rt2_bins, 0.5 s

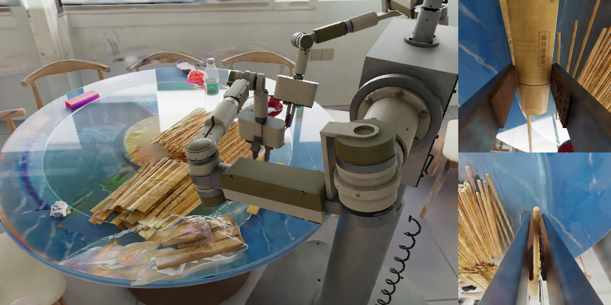R 377 -295 155, -1 35 -93, -100 -3 0, 4. L 376 -67 146, 1 -14 -99, 100 3 1, 33. Camera -47 888 938, 40 -70 -60, -87 -50 0

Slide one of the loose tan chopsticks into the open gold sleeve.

0 128 150 127 128 128 128 255 130 105 128 128 128 128 168
